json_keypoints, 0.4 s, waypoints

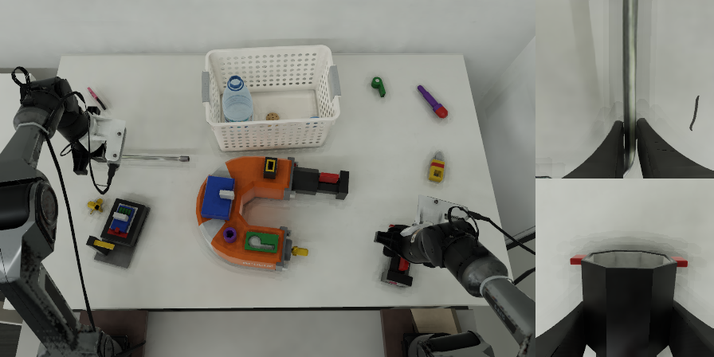R 193 -271 32, 18 -2 -98, -29 -96 -3, 50. L 400 347 36, 0 -5 -100, -100 6 0, 8. Camera 2 5 856, 39 -1 -92, -1 -100 1
{"right": {"points": [172.0, -267.9, 150.1, 203.2, -237.2, 33.0, 183.3, -304.0, 31.0]}, "left": {"points": [399.9, 352.9, 156.0, 385.7, 348.3, 36.1, 413.7, 346.6, 36.2]}}

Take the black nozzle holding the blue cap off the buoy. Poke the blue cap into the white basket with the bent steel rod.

{"right": {"points": [171.8, -267.9, 148.4, 200.2, -244.4, 30.8, 185.0, -298.4, 29.7]}, "left": {"points": [402.1, 357.0, 138.6, 393.4, 359.8, 18.5, 413.3, 357.7, 18.7]}}
